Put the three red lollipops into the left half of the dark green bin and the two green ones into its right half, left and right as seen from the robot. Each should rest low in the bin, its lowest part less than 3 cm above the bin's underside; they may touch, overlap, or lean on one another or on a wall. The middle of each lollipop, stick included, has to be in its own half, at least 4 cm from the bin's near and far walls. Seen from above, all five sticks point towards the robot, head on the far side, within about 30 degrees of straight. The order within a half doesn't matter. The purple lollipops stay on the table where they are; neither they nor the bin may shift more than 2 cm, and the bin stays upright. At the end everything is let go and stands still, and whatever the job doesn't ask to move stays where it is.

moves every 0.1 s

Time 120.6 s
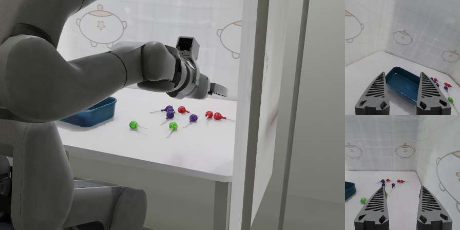C519 R521573504531538587594502466119e448528360 L401568548533536587593469478119e359528390

L509503500499505504460
L518506501498509508460
L527506502498515511460e460531536
L531507503499518513463e456539551
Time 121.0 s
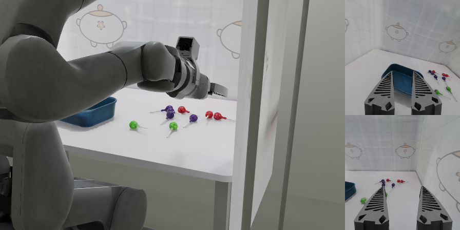C519 R521573504531538587594502466119e448528360 L408572548540544580592479466057e350537400

L538506502500521513472
L536506503501521513492
L536506503502522512500
L536507503502522512500
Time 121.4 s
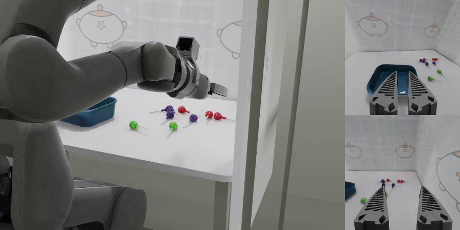C519 R521573504531538587594502466119e448528360 L421575549552552568582492444037e337549421

L534508502503522512500
L534507501504523512500e469497582
L533509500504523513500e472487583
L531510501505522514500
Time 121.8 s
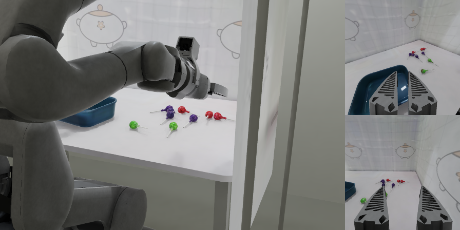C519 R521573504531538587594502466119e448528360 L437580548562560550557508419037e325549456

L529509501505523514500
L528508501505523514500
L526507503506523514500
L525506503507523514500e504450580
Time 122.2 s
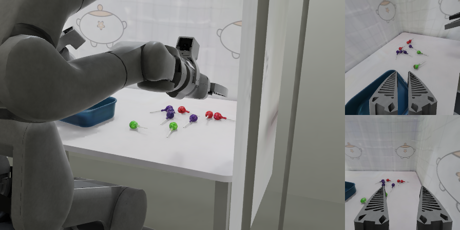C519 R521573504531538587594502466119e448528360 L450586544564571530524519405037e323538487

L523503505507522513500e511447575
L519499511507520513500
L519496511506520513500
L520491514507519512500
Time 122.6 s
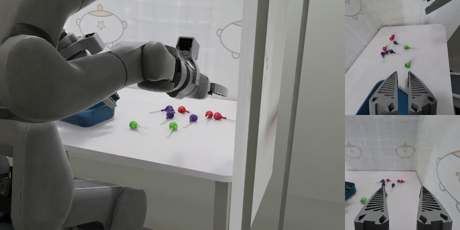C519 R521573504531538587594502466119e448528360 L457593540555582513489522403037e333521514

L522489513507520513500
L524490508505521515500
L525487508504521517500
L524487505503521518500
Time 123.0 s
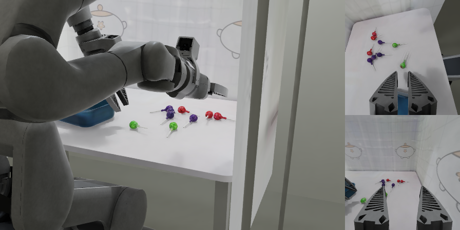C519 R521573504531538587594502466119e448528360 L463595537534594499456515412037e354505534

L522487503502519516500
L520489502500517514500
L515493500500512511500e550458507
L512495501500509508500e539464502
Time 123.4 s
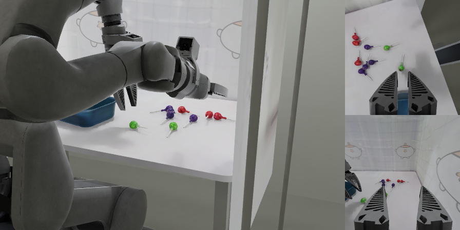C519 R521573504531538587594502466119e448528360 L467595536515599492438503422037e376491541

L508493503501505503500
L505495502
hold
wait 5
L501514498
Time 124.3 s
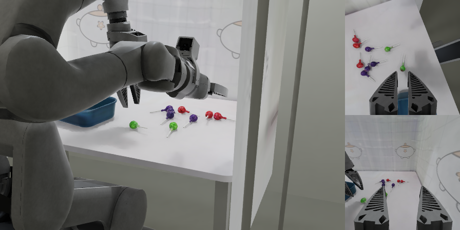C519 R521573504531538587594502466119e448528360 L470594537512599492434502425037e381487541

L503528498501500500500
L503533497
L503531498e509511499
L502526498e508507499
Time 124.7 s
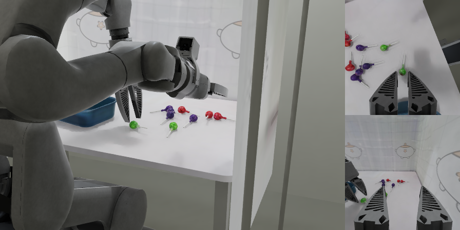C519 R521573504531538587594502466119e448528360 L470605536512599493434503425037e384491541

L502520498
L502514499
L501511498
L501506500500500500477
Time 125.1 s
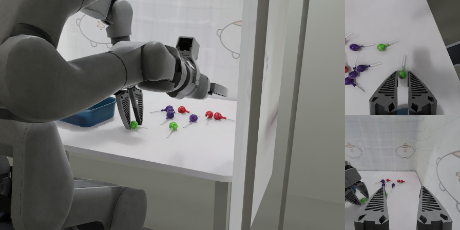C519 R521573504531538587594502466119e448528360 L471611535512599493434502425031e385494541

L500503501500500500477
L500501502500500500489
L500501501501500500492
L499501501501499500492
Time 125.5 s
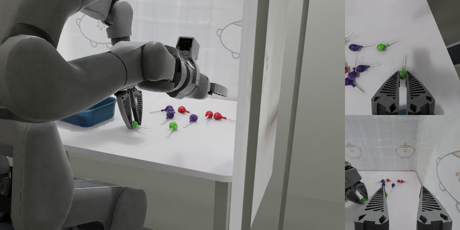C519 R521573504531538587594502466119e448528360 L471611535512599493434503425023e385494541

L499501501500499500492
L499489501
L499477501
L497459503
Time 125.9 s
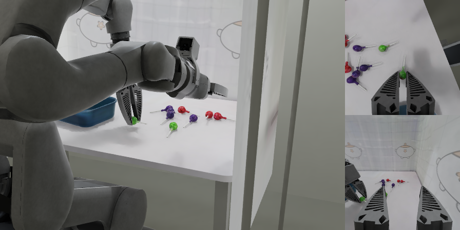C519 R521573504531538587594502466119e448528360 L471605535512599492434502424023e384491541

L493449505e490461500
L492456508e489463499
L493466510
L495483505
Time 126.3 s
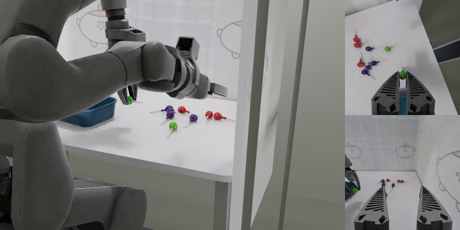C519 R521573504531538587594502466119e448528360 L468591537512599493435502424023e381480540

L498493502
L499498500
hold
hold
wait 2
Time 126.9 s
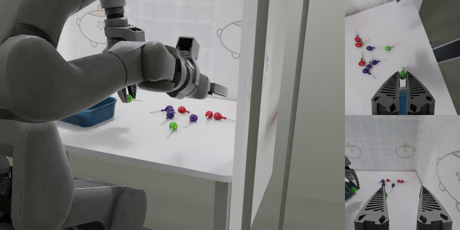C519 R521573504531538587594502466119e448528360 L468590537512599493435503424023e379479540

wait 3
L493500504503508500490
L486501509506517499490
L479500515509525498490
L474499518510529499490
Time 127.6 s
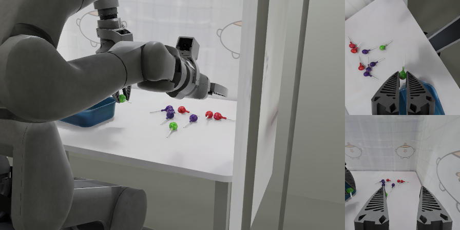C519 R521573504531538587594502466119e448528360 L461591540512599498417509445023e373475539

L472498519509531500490e474476492
L472498520509532500490e475477491
L476495523509532499490
L474497522508531500490
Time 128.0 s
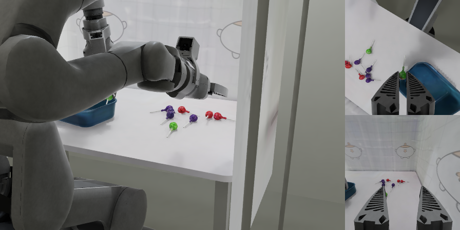C519 R521573504531538587594502466119e448528360 L450591547512599505401512488023e363469536

L471506523507530502490
L469513525507529502490
L473525522506522502490
L477533519504515502490e497509501
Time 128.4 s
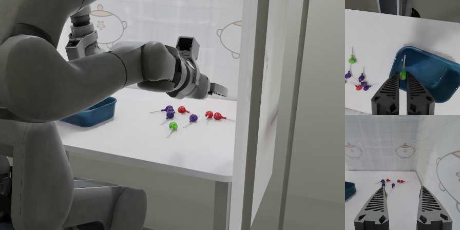C519 R521573504531538587594502466119e448528360 L439598556512599510404509525023e357470535

L485534511501509501490e503512504
L492530506501505501490
L496525502
L498519499
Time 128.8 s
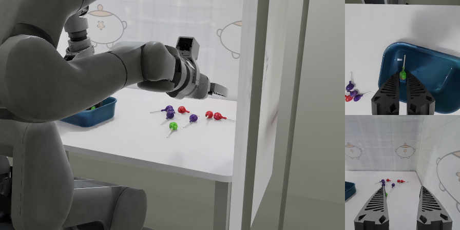C519 R521573504531538587594502466119e448528360 L436608558512599510405508531023e359474536

L499511501500501500514
L499506500500501500510
L498503500500500501507
L498503500
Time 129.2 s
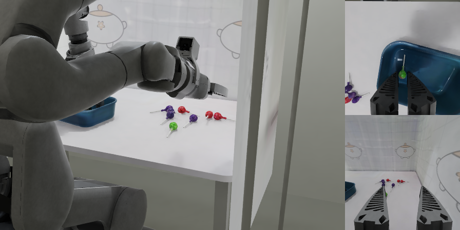C519 R521573504531538587594502466119e448528360 L436609558512599510405508531031e359475537

L498503500
L498502499
L499502500
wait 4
L499484500
